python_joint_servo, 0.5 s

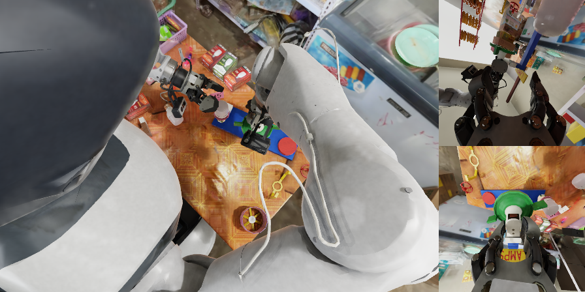R joints 48 -79 -48 -95 -118 -30 -52, 404 -76 281, 0 0 -100, -34 94 0, 33. L joints 14 -22 11 -120 -175 10 -2, 371 63 272, 37 -87 -33, 79 48 -39, 73. Camera 128 -177 925, 20 19 -96, 71 -71 1
right.servo_j([0.845, -1.387, -0.842, -1.654, -2.051, -0.515, -0.904])
right.gripper.move(0.033)
left.servo_j([0.244, -0.382, 0.185, -2.092, -3.060, 0.173, -0.032])
left.gripper.move(0.073)

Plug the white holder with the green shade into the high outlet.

right.servo_j([0.840, -1.395, -0.842, -1.639, -2.053, -0.511, -0.913])
right.gripper.move(0.027)
left.gripper.move(0.074)
